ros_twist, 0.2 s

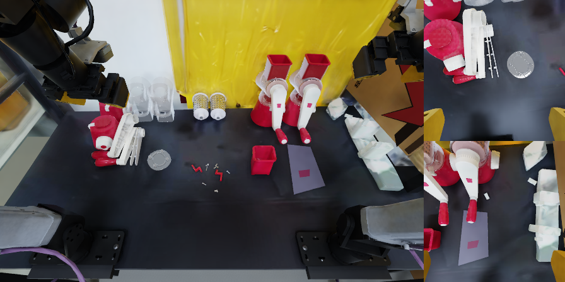R 276 -360 299, 43 -1 -90, -3 -100 0, 93. L 240 241 253, 33 -4 -94, -10 -99 1, 81. Camera -88 1 526, 63 -1 -78, 0 -100 1

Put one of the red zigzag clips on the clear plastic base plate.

right_twist: {linear: {x: 0.000, y: 0.000, z: 0.000}, angular: {x: 0.00, y: 0.00, z: 0.00}}
right_gripper: {position: 0.093}
left_twist: {linear: {x: -0.019, y: -0.071, z: -0.036}, angular: {x: 0.00, y: 0.08, z: 0.01}}
left_gripper: {position: 0.074}
